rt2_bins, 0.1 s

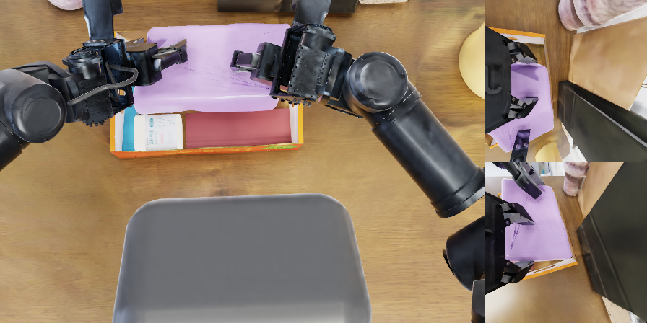R 441 -44 138, 29 27 -92, -21 -92 -34, 78. L 488 115 138, 57 -39 -72, -19 -92 35, 74. Camera 85 -6 1082, 21 -1 -98, -2 -100 0

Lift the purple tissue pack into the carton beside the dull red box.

0 129 129 128 128 129 129 73 129 129 128 128 128 129 80
